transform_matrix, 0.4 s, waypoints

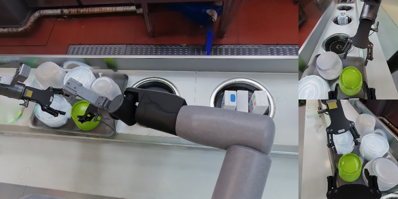R 439 189 249, 28 75 -60, 94 -35 0, 69. L 455 281 251, 4 -74 -67, -100 -6 0, 69. Camera 103 -189 961, 46 19 -87, 10 -98 -16
right matrix: 0.215 0.935 0.282 0.439 0.561 -0.354 0.748 0.189 0.799 -0.002 -0.601 0.249; gripper: 0.069
left matrix: 0.039 -0.998 0.044 0.455 -0.670 -0.058 -0.740 0.281 0.741 -0.001 -0.671 0.251; gripper: 0.069

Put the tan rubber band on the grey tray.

right matrix: 0.212 0.935 0.283 0.439 0.560 -0.354 0.749 0.189 0.801 0.000 -0.599 0.275; gripper: 0.070
left matrix: 0.036 -0.998 0.047 0.455 -0.678 -0.059 -0.732 0.283 0.734 -0.005 -0.679 0.276; gripper: 0.070
